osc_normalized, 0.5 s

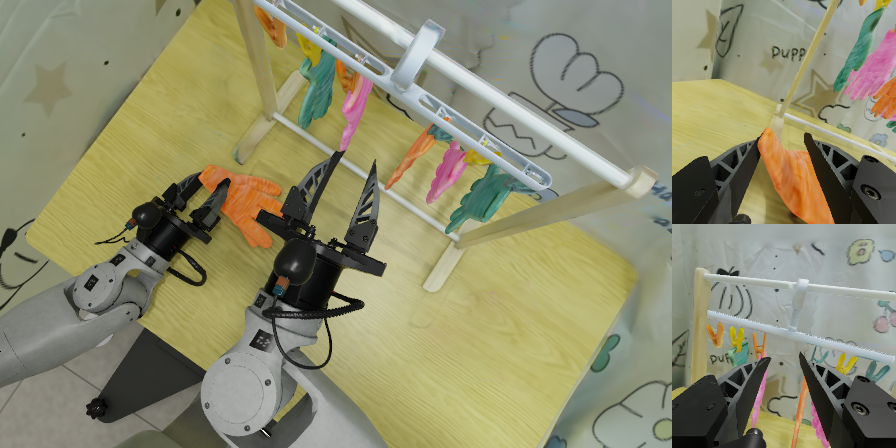R 483 10 340, 98 17 1, 17 -97 15, 42. L 393 233 50, 99 -4 -15, 3 -91 41, 51. Camera 373 -38 800, 9 6 -99, 56 -83 0

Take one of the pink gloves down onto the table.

[0.000, 0.000, 0.000, 0.000, 0.000, 0.000, -0.06, -0.100, 0.168, 0.095, 0.021, 0.003, -0.004, -0.26]
